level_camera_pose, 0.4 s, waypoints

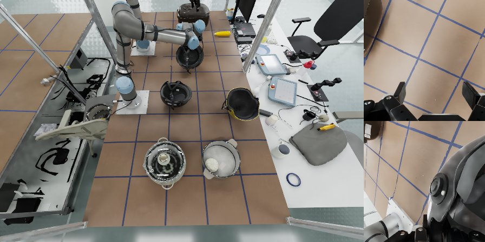R 18 780 1215, -33 78 53, 34 62 -70, 24. L 115 649 1544, 15 99 6, 44 -1 -90, 87. Camera 993, -1 87 49, 100 1 0
R504695554467578553534562430024 L529662636515599506544499410087

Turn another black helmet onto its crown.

R504705557469595507537519409000
